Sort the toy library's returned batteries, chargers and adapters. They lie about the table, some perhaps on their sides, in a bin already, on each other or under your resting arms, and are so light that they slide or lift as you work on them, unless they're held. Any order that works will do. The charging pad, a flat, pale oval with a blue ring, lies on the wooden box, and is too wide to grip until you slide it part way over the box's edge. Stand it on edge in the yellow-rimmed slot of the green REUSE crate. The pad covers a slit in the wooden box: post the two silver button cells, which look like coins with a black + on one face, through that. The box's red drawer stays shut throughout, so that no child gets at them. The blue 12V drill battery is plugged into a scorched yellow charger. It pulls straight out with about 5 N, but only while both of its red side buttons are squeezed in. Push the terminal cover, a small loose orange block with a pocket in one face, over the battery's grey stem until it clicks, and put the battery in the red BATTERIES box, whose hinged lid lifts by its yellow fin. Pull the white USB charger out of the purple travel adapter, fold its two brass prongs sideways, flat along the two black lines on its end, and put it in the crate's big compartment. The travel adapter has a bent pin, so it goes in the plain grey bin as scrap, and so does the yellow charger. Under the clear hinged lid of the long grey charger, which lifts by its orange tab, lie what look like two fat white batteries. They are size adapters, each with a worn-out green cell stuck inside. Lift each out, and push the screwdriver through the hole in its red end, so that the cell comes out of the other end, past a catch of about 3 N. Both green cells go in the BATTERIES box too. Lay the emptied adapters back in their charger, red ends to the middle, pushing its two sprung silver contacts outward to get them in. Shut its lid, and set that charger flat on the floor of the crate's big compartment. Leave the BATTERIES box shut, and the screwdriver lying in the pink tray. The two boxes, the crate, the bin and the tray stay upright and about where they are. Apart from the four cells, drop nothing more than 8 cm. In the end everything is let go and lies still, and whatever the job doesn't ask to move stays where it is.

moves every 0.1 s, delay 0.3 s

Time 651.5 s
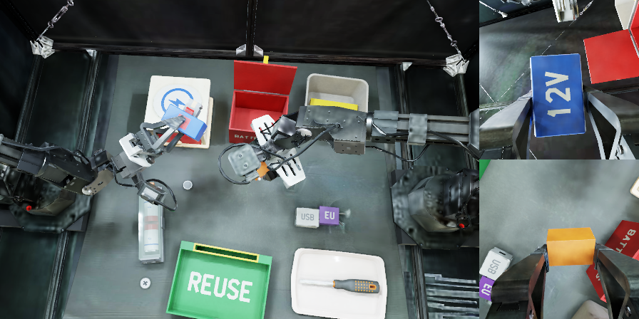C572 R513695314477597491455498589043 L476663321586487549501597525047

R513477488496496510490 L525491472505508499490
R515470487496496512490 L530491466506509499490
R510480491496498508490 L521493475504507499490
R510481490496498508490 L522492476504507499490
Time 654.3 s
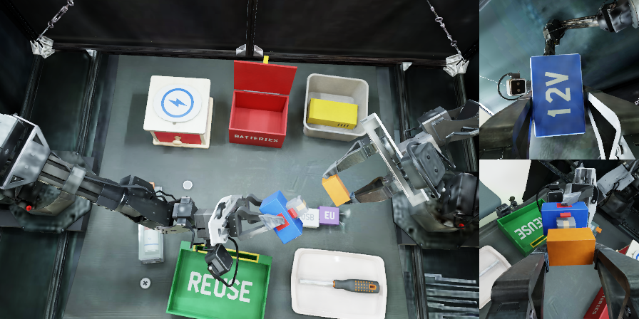C572 R538644289424553463442471576043 L520658274598479500518585550047

R492508495497499497490 L499487496499501497490
R494507496498499497490 L499487495499501497490
R494506497498499498490 L499488495
R494506497498499498490 L499487495499501497490
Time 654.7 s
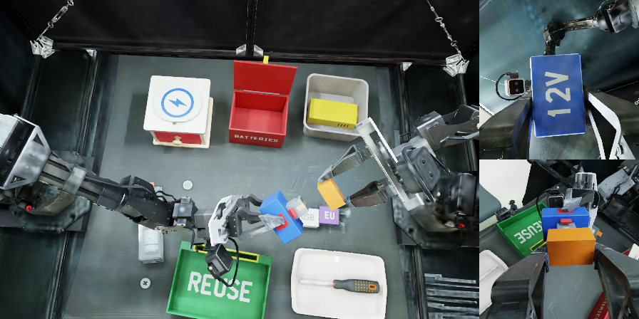C572 R536645288423551462443471576043 L520659274598479500518585550047

R495507497498499497490 L499487495499501497490
R495507498497499497490 L499487495499501497490
R495507498498500497490 L499488495
R495507499498500497490 L499487495499501497490
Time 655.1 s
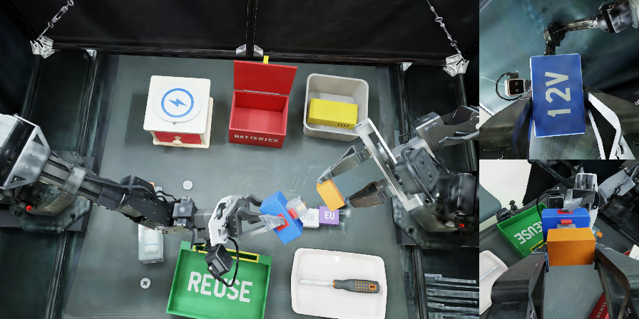C572 R536645288423551462442470576043 L520658274598479500518585550047

R495507499498500497490 L499489496
R495507497497499497490 L499490498
R495507498498499497490 L499491499
R495507498498500497490 L499491500
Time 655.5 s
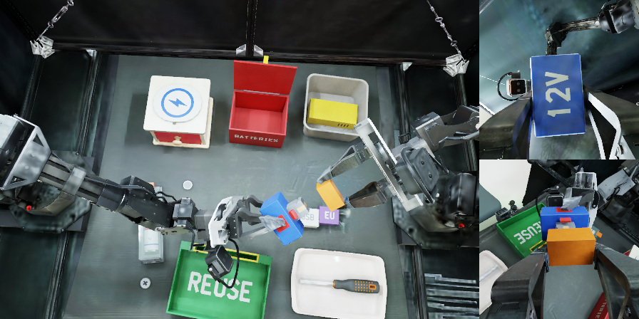C572 R536645288423551462442470576043 L520658273598479500519584550047

R495507498498500497490 L499492500
R495507498498500497490 L499492500
R495506498497499497490 L499492500
R495507497497499497490 L499494500
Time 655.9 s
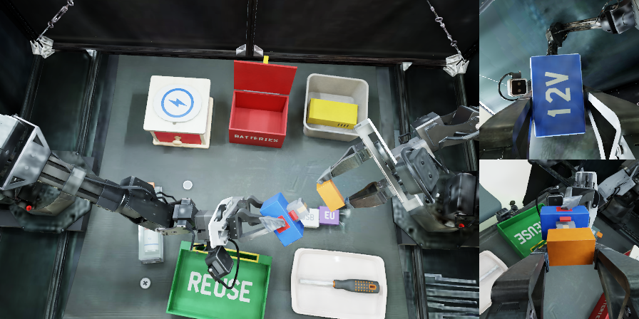C572 R536645287423551462442470576043 L520658273598478500519584550047

R495507498498499497490 L499494500
R495506499498500497490 L499494500
R495507499498500497490 L499495500
R495507498498500497490 L499494500
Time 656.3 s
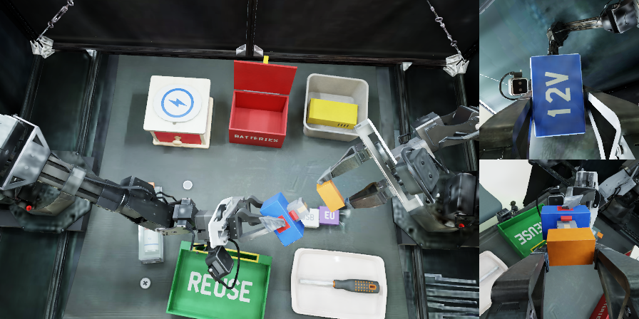C572 R536645287423551461442470576043 L520657273598478500519584550047

R494506499498500497490 L499494500
R495507498498500497490 L498495499
R495507498498500497490 L499494500
R495507498497499497490 L499495500
R495506498497499497490 L499496500
R495507498497500496490 L499495500
R495507499498500497490 L499496500
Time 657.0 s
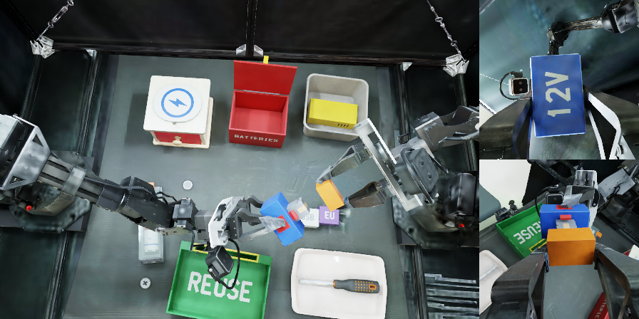C572 R536645288423551462442470576043 L520657273597478500519584550047

R495507499498500497490 L499494500
R495506499498500497490 L499496500
R495507499498500497490 L499495500
R493510499498500497490 L499495499
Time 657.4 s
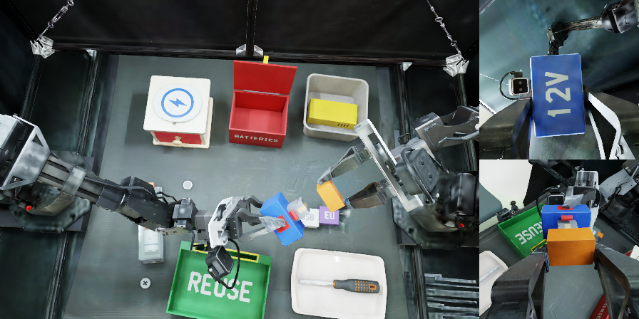C572 R536645287423551461442470576043 L520657273597478500519584550047

R491513499498500498490 L499494500
R490515499 L499494500
R491515498498500498490 L499495500
R490514496497500497490 L499494500
R490512495497500497490 L499495500
R489512494498500497490 L499497500
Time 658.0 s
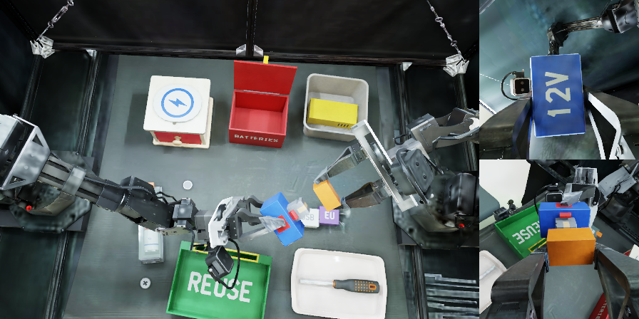C572 R535647288423551462443470576043 L520657273597478500519584550047

R491511495498499497490 L500498500
R493510496498499497490
R494508497498499497490
R495508497498499497490
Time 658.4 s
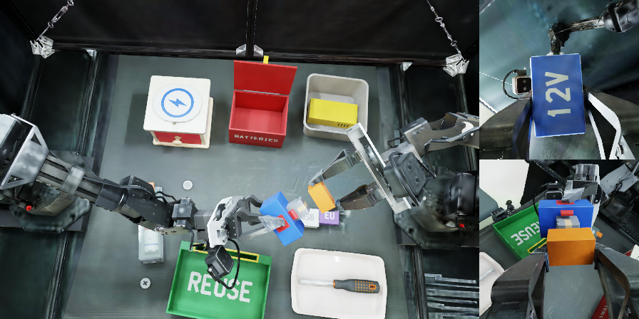C572 R533648287422550462443470577043 L520656273597477500520584550047

R495507497498499497490
R495508497498500497490
R495507497498500497490
R495507497498499497490
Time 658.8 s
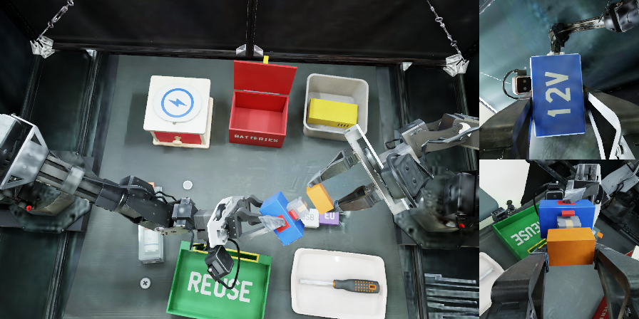C572 R533649287422550462443470576043 L520656273597477500520584550047

R496507497498499497490
R496507497498499497490
R495507497498499497490
R496507497498499497490
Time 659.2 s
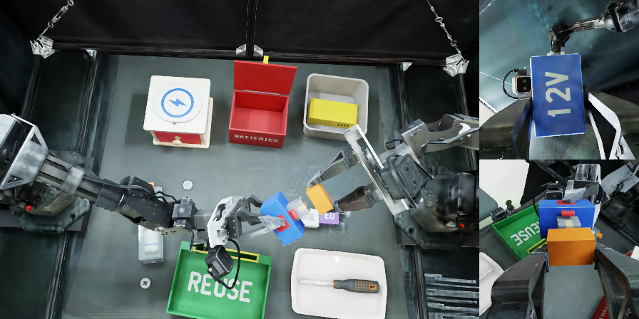C572 R533649287422550462443469576043 L520656273597477500520584550047

R495507498498500497490
R495507498498500497490
R495507498498500497490
R496507497498499497490
R496507497498499497490
R496507497498499497490
R495507498497500497490
R496507497497499497490
R496507497498499497490
R495507498498500497490
R495508499498500497490
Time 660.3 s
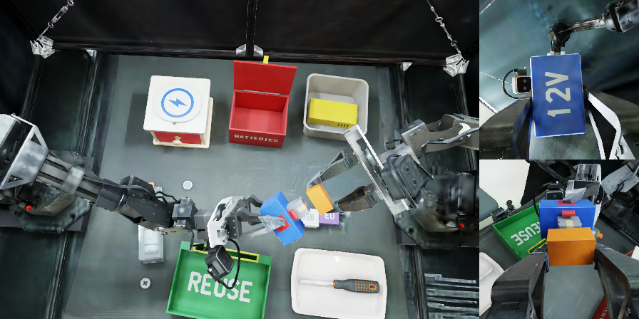C572 R533649287422550462443470576043 L520656273597477500520584550047

R495507499498500497490
R495507498498500497490
R495507498498500497490
R494507498498500497490
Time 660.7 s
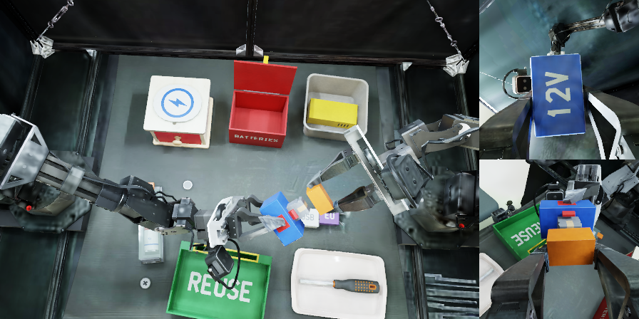C572 R533649287422550462443469576043 L520656273597477500520584550047

R493506497498499497490
R491508496498499497490
R491508495498499497490
R491506495498499498490
R491506495498500498490
R492505496498500498490
R493506496498499497490
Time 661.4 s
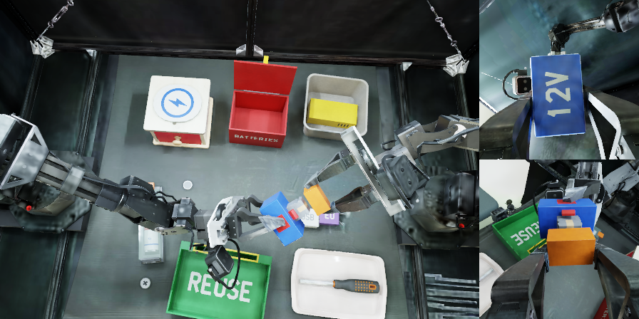C572 R532650287423551462443470576043 L520656273597477500520584550047

R494506497498499497490
R495505497498499497490
R495503497498499498490
R495503497
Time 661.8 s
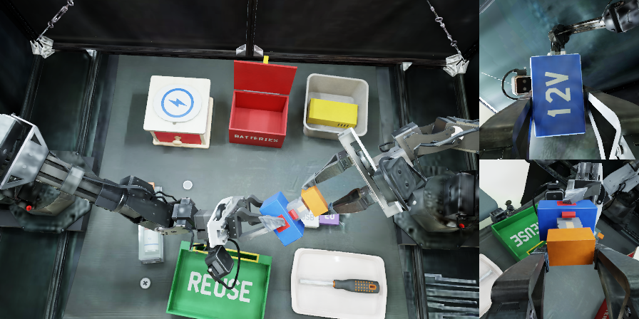C572 R531650286422550462443470576043 L520656273597477500520584550047

R495503498
R495503498
R494504498498500497490
R494503498498500498490
R494504498
R494504498
R495503498
R495504497498499498490
R495504497
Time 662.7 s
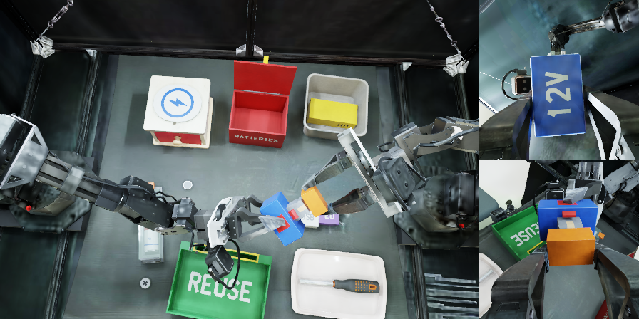C572 R531650286423551462443470576043 L520656273597477500520584550047

R495504498498500498490
R495504498498500497490
R495504498
R495504497
R495503497
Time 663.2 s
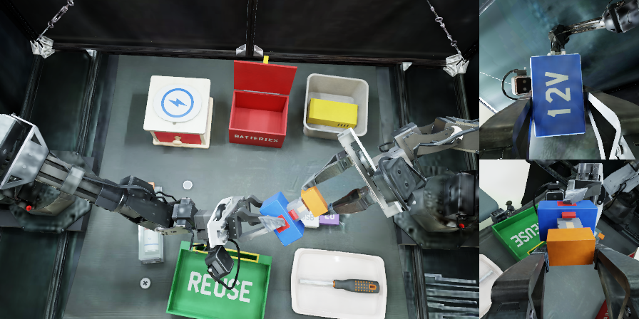C572 R531650286423550462443470576043 L520656273597477500520584550047

R495503497
R495503497
R495503497
R494503497
R495503497
R495501497
R495499496
R494499496
R493500496
R493500496
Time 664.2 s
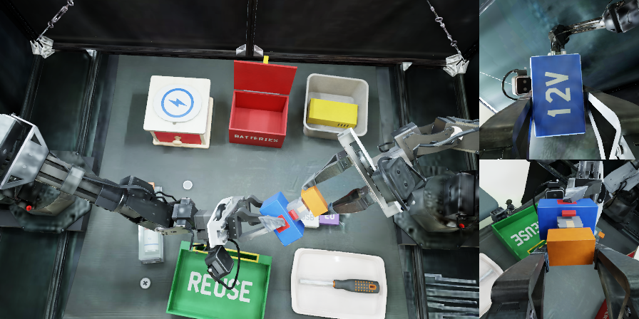C572 R531651286423551462443470576043 L520656273597477500520584550047

R494500496
R494500496
R494500497
R494501497
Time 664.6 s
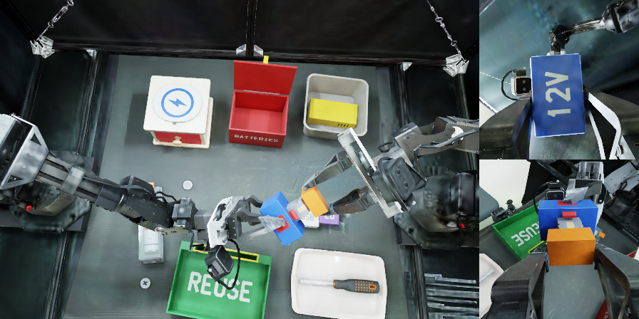C572 R531650286423551462443471577043 L520656273597477500520584550047

R494500497
R493501498
R493500498
R493500497
R493500497
R494501498
R494501498
R494501498
R494501497
R494501497
R495500497
R496500497
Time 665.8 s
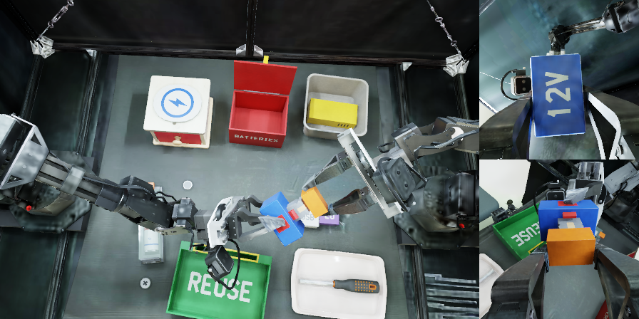C572 R531650286423551462443471577043 L520656273597477500520584550047

R496501498
R496501498
R496500498
R496501499
R496501498
R496500498
R496501498
R496500498
R494500497
R493500497
R492502496
R491503496
R490504495
R490505495
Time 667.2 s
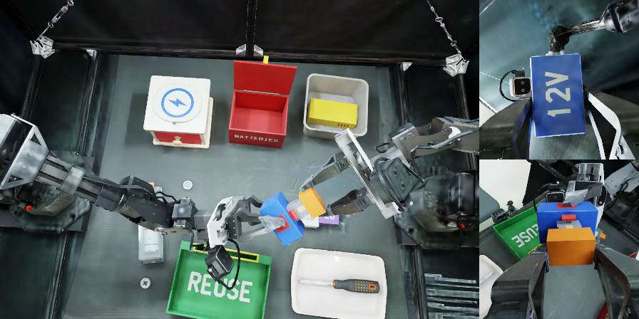C572 R529650286423551462442471577043 L520656273597477500520584550047

R491503496
R492502498 L500500502
R493503501 L500500503
R493502501 L501500505
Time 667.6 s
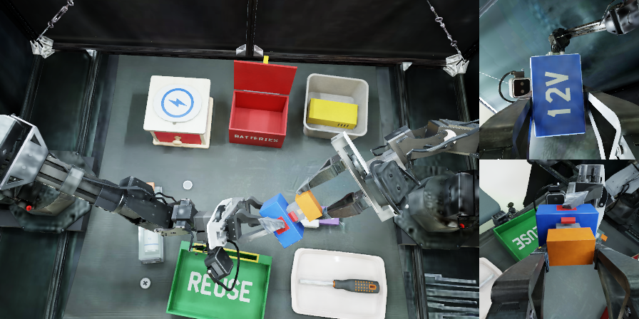C572 R528651284423551461442472577043 L519656272597477499521584550047

R493502501 L501500505
R494503502 L500499504
R494503502 L500499505
R494502502 L501500504
R494502502 L501500504
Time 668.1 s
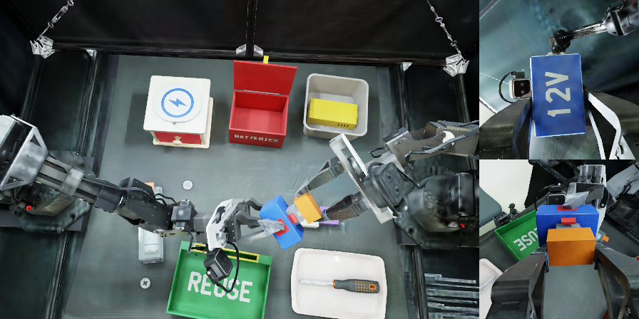C572 R528651283424551460442473576043 L519656272597477499521584549047

R495502502 L500499504
R495501501 L500499503
R496502501 L500500503
R495502501 L500500503
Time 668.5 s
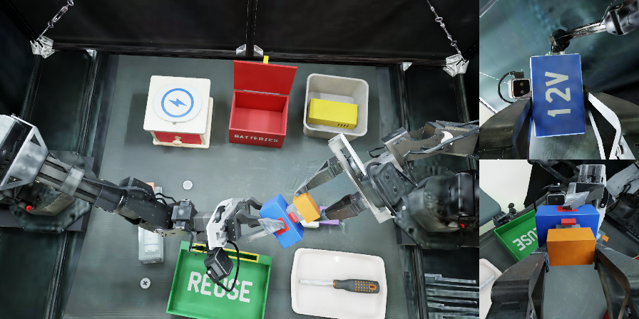C572 R527651284424551461442472577043 L519656272597477499521584549047

R495502501 L500500503
R496502501 L500499503
R496501500 L500500503
R495501501
R496502500 L500500503
R496502501
R496502501
R496502501 L500500502
R496502500 L500500502
R496501500 L500500502
R496501501 L500500502
R496502501
R494503500 L502499502
R491504498 L504497504
R490505498 L506497505
R491504498 L506496504
R493502497 L505496501
R493501498 L505496502
R493501499 L504496503
R494500500 L504495503
